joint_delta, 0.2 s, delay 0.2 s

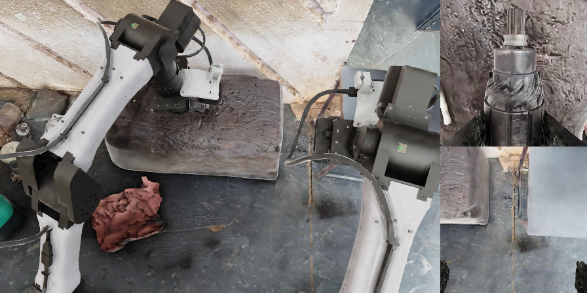R joints -13 76 98 -84 -7 -11, 271 -270 318, 48 2 -88, -1 -100 -2, 94. L joints -25 122 127 -85 3 62, 396 35 198, 15 -12 -98, -99 -5 -14, 40. Camera -55 -81 963, 42 3 -91, 7 -100 0

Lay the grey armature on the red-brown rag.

L500463505499499500460
